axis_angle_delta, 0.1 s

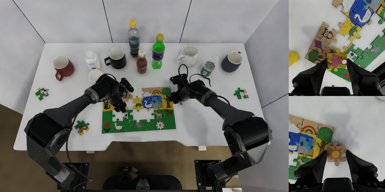R 345 -188 34, 26 9 -96, 33 -94 0, 55. L 302 113 49, 2 -1 -100, -80 -59 -1, 56. Camera 0 -8 850, 39 -1 -92, -1 -100 0

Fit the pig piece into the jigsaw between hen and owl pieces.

right position: 0.1 -1.8 -0.4; rotation: -0.09 -0.18 -0.98 6.0; gripper: 4.9
left position: 0.7 -2.0 -0.8; rotation: 0.04 0.03 -1.00 12.9; gripper: 5.0
